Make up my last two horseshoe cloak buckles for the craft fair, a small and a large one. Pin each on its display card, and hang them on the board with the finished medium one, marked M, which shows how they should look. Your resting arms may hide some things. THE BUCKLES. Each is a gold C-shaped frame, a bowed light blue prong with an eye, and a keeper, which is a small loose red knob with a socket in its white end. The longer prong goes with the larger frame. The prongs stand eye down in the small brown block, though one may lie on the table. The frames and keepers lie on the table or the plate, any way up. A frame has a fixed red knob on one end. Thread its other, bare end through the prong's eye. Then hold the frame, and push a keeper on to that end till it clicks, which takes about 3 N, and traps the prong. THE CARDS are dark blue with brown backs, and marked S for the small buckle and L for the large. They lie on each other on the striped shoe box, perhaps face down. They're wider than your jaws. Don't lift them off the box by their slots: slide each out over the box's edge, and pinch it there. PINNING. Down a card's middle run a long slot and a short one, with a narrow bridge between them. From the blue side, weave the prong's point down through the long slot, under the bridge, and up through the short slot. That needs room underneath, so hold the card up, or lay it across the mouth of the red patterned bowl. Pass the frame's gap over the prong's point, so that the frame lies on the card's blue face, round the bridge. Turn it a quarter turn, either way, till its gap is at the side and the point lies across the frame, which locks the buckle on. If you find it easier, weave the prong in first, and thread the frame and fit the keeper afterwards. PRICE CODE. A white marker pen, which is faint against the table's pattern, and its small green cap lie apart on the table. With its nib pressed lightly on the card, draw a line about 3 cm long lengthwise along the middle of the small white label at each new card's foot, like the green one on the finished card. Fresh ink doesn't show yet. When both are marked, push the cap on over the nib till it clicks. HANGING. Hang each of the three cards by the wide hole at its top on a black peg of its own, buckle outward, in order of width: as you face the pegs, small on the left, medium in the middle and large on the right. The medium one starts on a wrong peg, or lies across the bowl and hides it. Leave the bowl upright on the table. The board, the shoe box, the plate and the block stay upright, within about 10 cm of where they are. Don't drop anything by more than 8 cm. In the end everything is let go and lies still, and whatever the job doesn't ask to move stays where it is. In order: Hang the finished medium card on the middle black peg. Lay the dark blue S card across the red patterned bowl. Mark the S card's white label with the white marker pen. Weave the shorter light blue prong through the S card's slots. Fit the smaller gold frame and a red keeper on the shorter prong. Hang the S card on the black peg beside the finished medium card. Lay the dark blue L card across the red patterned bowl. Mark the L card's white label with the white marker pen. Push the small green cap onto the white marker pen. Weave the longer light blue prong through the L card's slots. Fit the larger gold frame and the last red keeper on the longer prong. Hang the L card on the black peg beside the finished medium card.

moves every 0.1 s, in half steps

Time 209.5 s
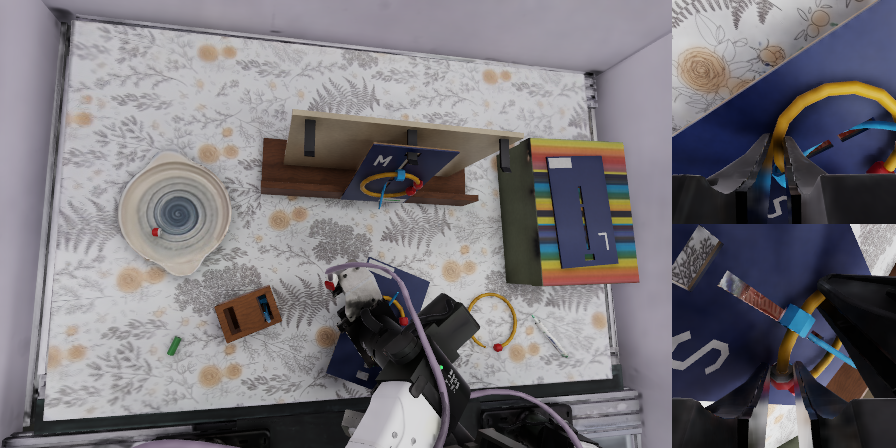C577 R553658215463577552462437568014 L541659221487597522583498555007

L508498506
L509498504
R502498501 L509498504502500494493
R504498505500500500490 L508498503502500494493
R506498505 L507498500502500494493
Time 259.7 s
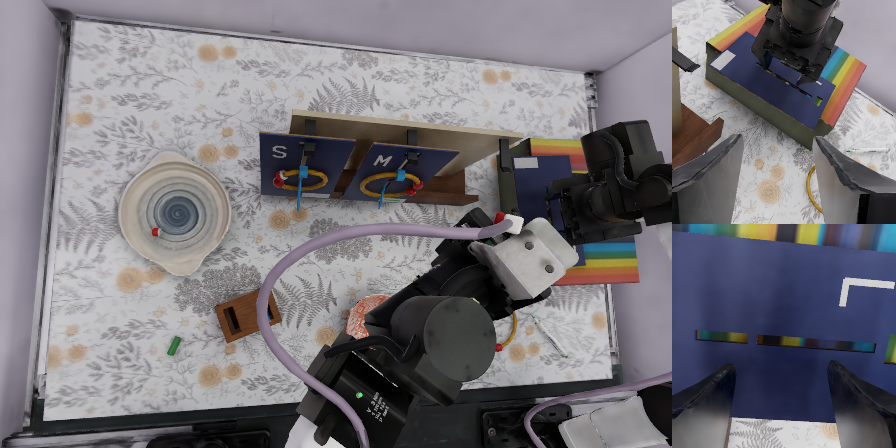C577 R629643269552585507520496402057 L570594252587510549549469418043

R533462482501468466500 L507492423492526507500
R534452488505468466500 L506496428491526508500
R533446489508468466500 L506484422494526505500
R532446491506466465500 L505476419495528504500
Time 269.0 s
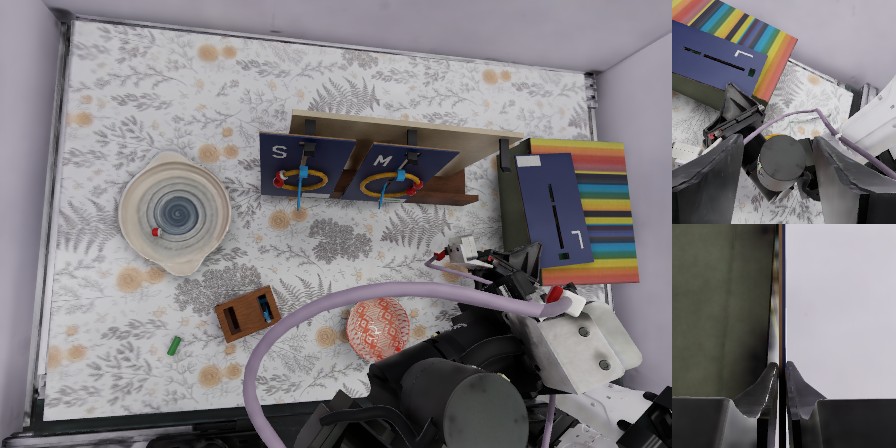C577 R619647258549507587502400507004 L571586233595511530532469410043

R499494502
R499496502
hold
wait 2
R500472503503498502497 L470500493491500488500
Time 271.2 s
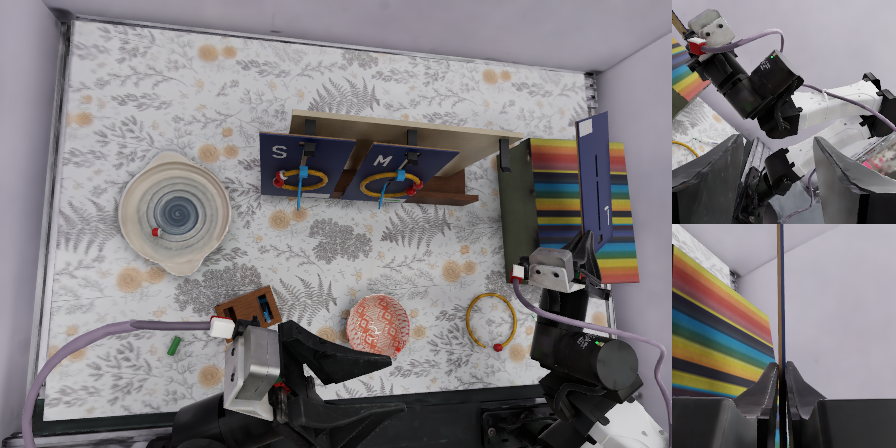C577 R619618261526499597547413486004 L529590219587468538503427432043

R479490502507474525497 L431492442487506468500
R477486498509472529497 L457490453492506477500
R472484497509468534497 L482488467498508486500
R468482493511464538497 L497490478499508494500
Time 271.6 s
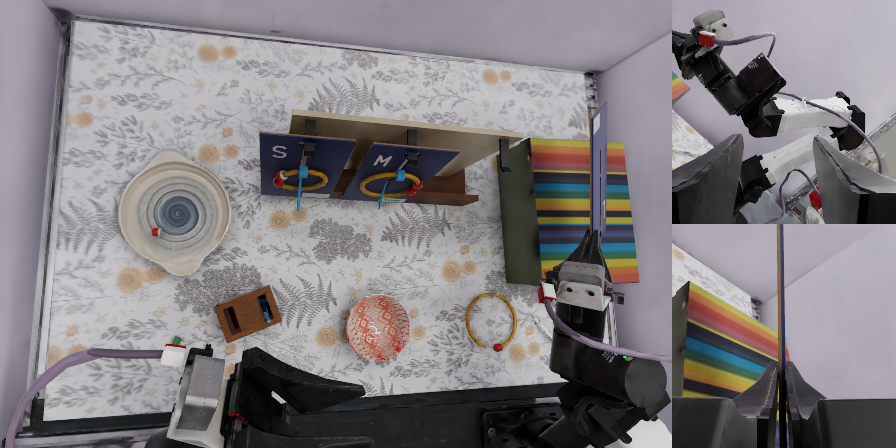C577 R617613260516496599562422487004 L522588213583459538494426433043

R464482491510462540497 L498500489497504498500
R460486490507460540497 L499504494
R457492488505460541497 L500506497
R454498485502458541497 L498508499
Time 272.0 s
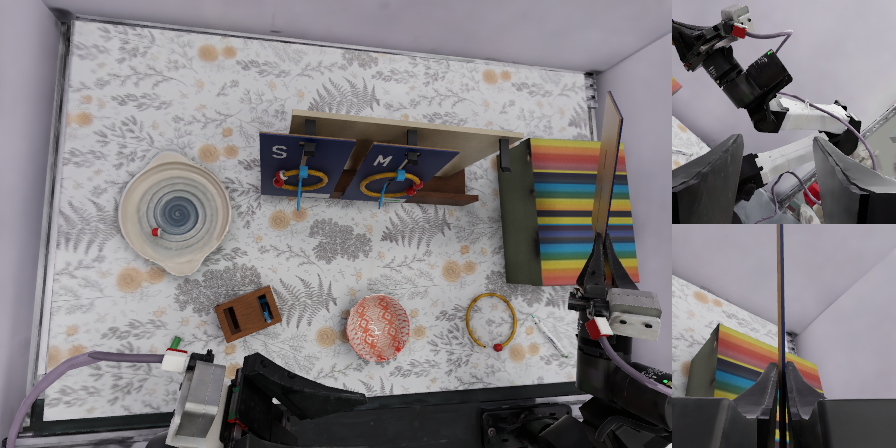C577 R614607258504491599576436491004 L522588211583459537492426433043

R450498483500458540497 L499508502
R449500482499456539497 L499504502
R445500480497456540497
R445502477496454539497
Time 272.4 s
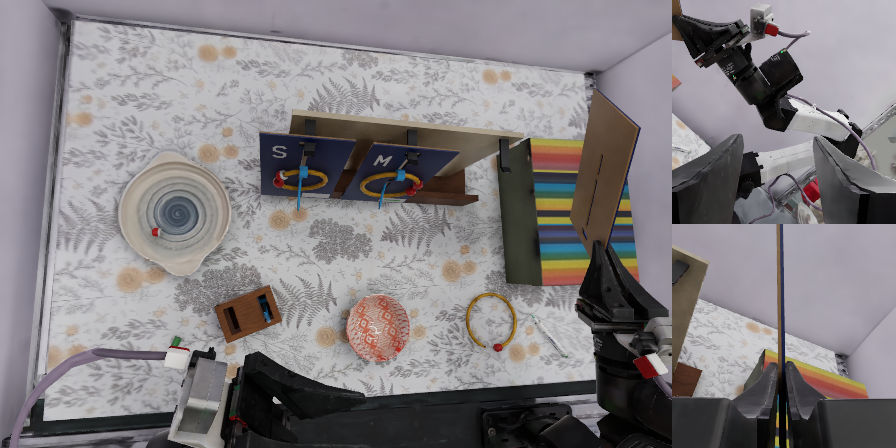C577 R609603255488487598590456505004 L523589211583459537492425435043

R442504474493454540497
R441504472491454538497
R440506470491454538497
R439506468489454539497
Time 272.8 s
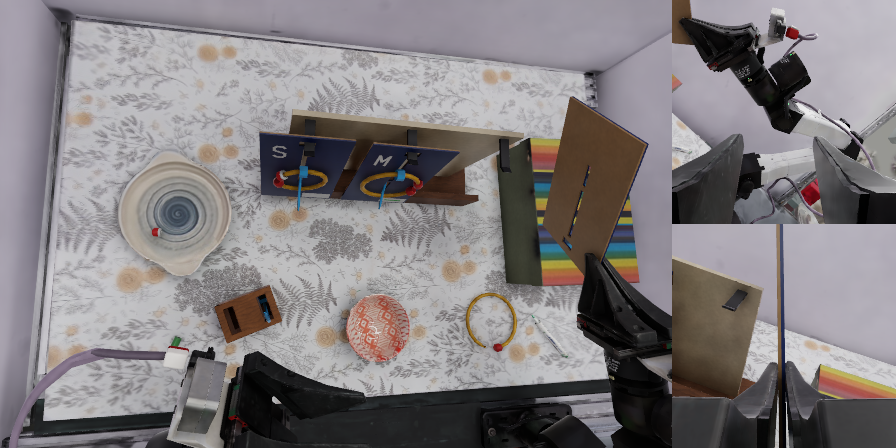C577 R603600250473484595594475523004 L522589212583459537492425435043

R441506466487454538497
R441508462485452536497
R443508460484452535497
R441508459482452534497
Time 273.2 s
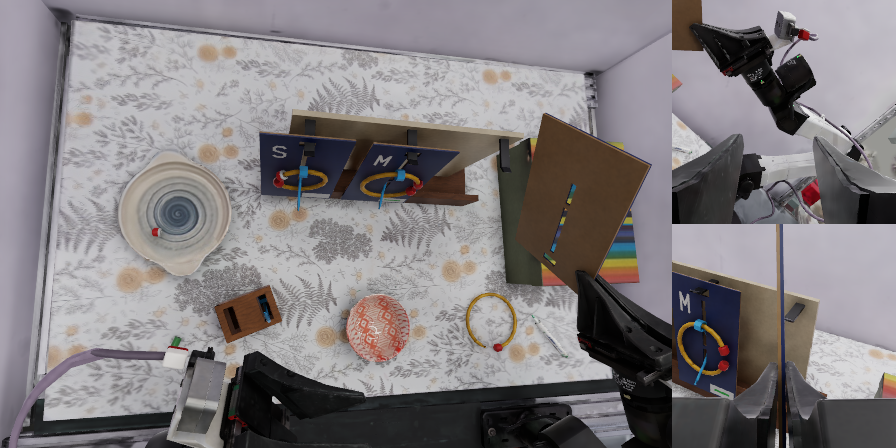C577 R596597245458482589591494541004 L522589212583459537492425435043

R441510456478452533497
R442510454476452532497
R445508454476454532497
R447504451476454532497
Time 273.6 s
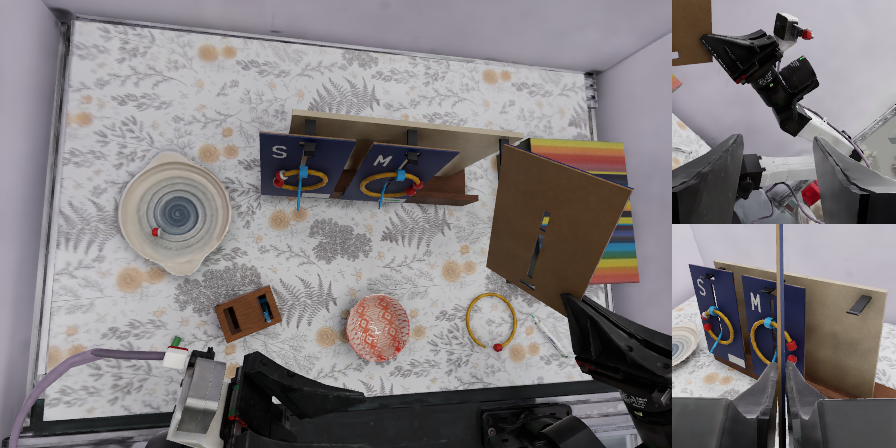C577 R590597238445482581580514558004 L522589212583459537492425435043

R448502449475454531497
R451500449473454530497
R454500448473454527497
R455496447471454526497
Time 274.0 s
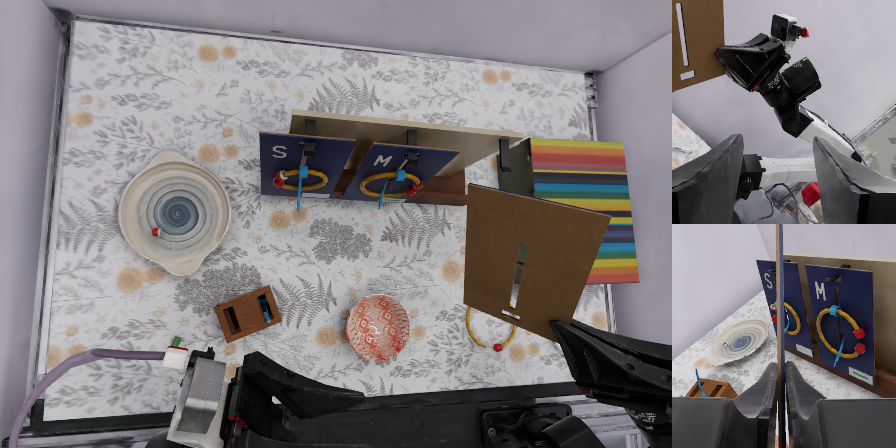C577 R584596231433482572564533569004 L522589212583459537492425435043

R457492443471454526497
R461486441471454526497
R462482440471454526497
R467478441471454523497
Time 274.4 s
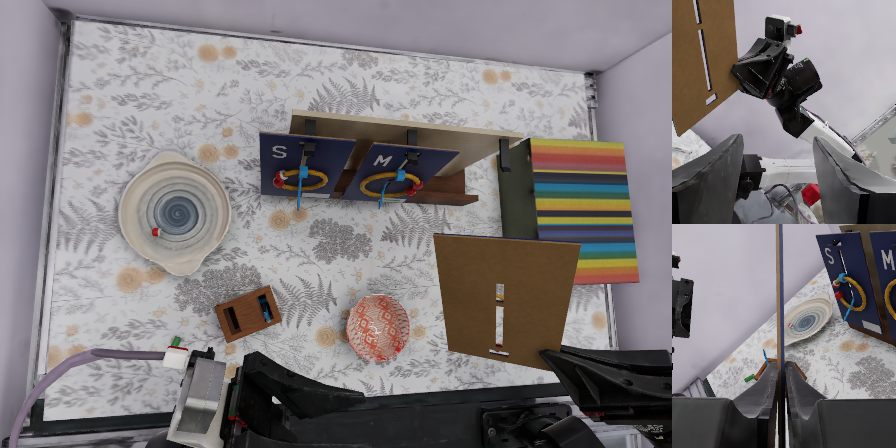C577 R579595223422483560545552573004 L522589212583459537492425435043

R468474439471454523497
R471470441473456520497
R475468447477460518497
R480468453482466514497
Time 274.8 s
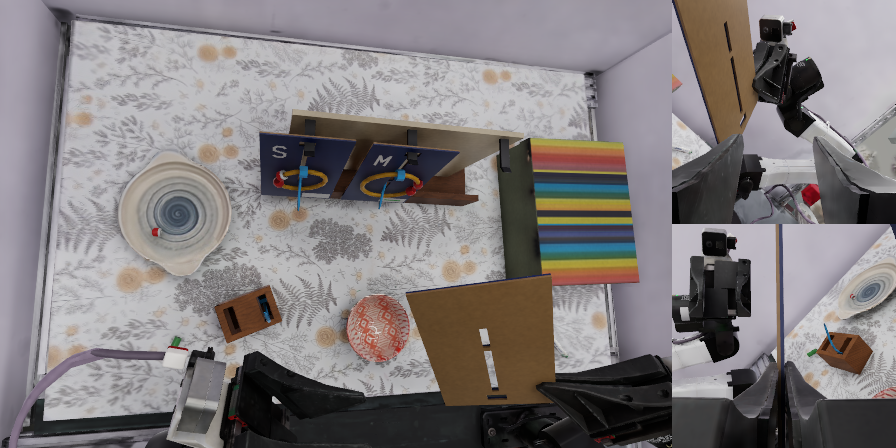C577 R575593215413484547525567570004 L522589212583459537492425435043

R487474468490476510497
R490474473494480508497
R491476478495482506497
R492474477498482506497
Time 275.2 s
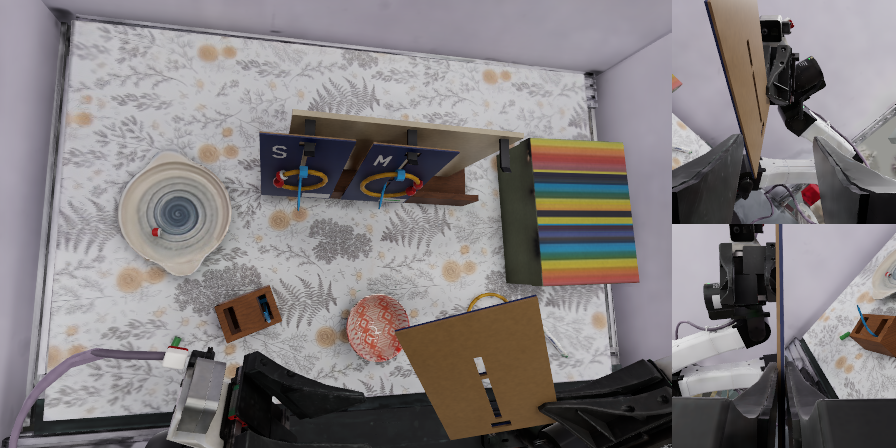C577 R574592211410484540516574566004 L522589212583459537492425435043

R494474478498482506497
R494476478498484506497
R494478481498484506497
R495480486502488504497
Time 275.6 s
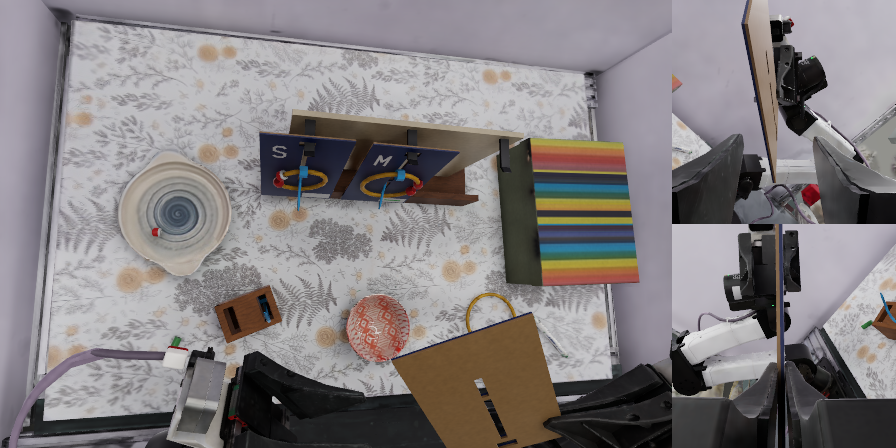C577 R573590208408484535510577563004 L522589212583459537492425435043

R496482492505492504497
R497484498508496503497
R497486500509496502497
R497488500509498502497
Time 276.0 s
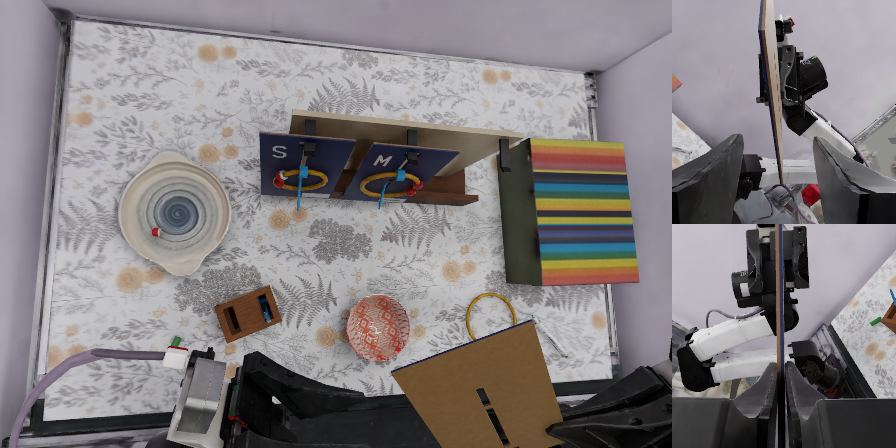C577 R573589207407483534508578562004 L522589212583459537492425435043

R497488500509498502497
R498490503507498500497
R498494503
R499498502
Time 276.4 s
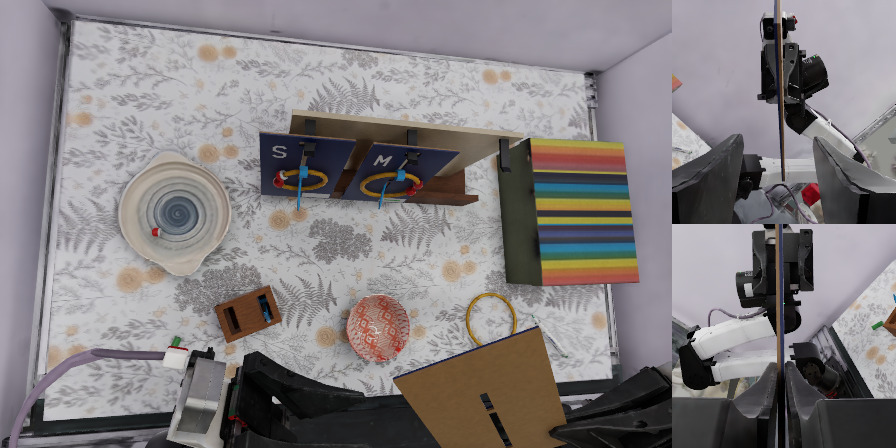C577 R573588207407482532507576565004 L522589212583459537492425435043

hold
hold
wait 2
L516492505
L532484511
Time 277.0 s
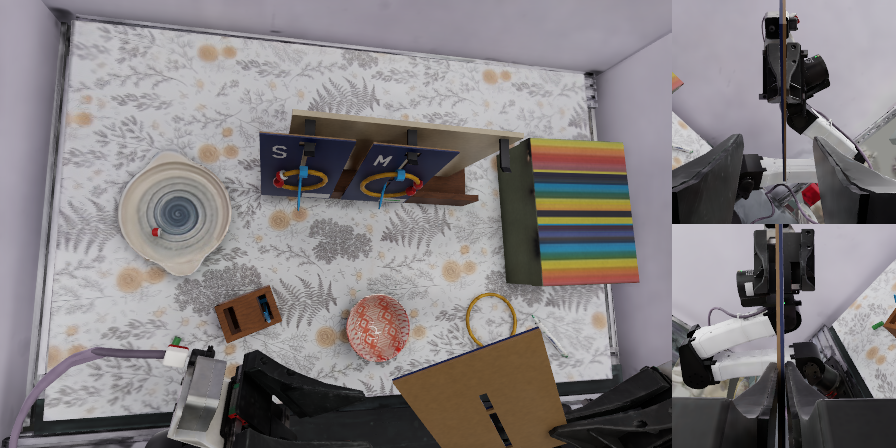C577 R573588207407481531507576565004 L523589212584460537492424436043

L542476517
L545466523
L539466531504492498491
L534474535502490497491
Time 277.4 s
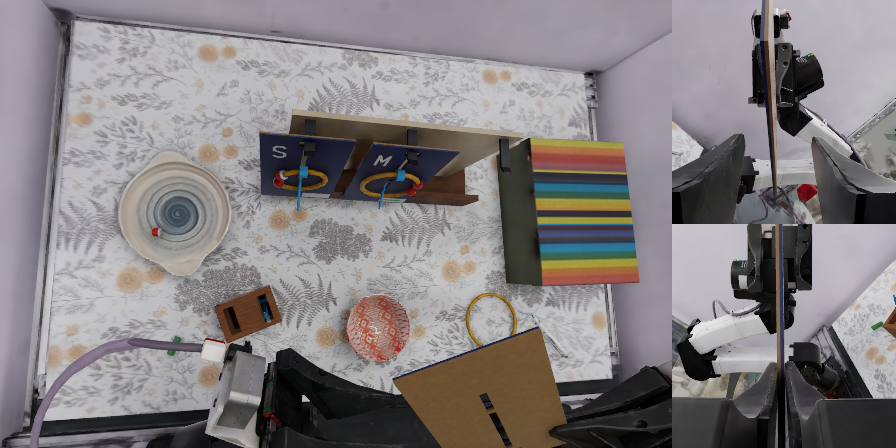C577 R573588207407481531507576565004 L530585212585460534490425435039

L529480534500490497493
L518484526501490498500
L514480518504492498488
L512476514505494496488
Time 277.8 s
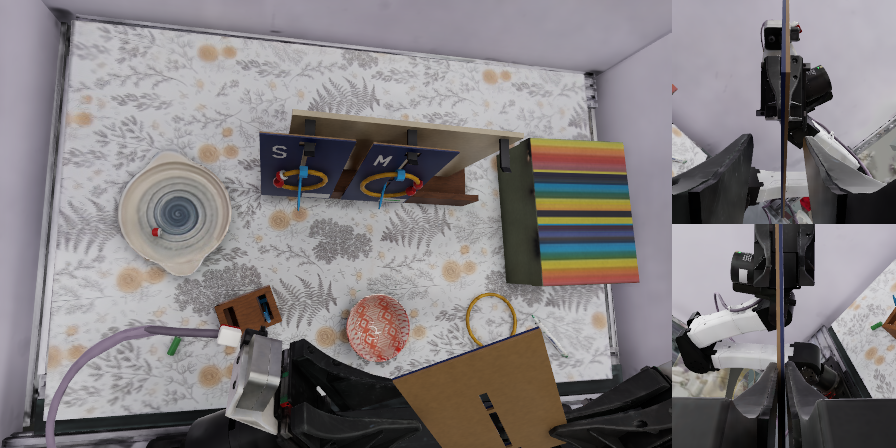C577 R573588207407481531507575565004 L533585216584461537492423436028

L516476512505496496492
L519476511505496496500
L517476510504496498500
L516476509505496496500
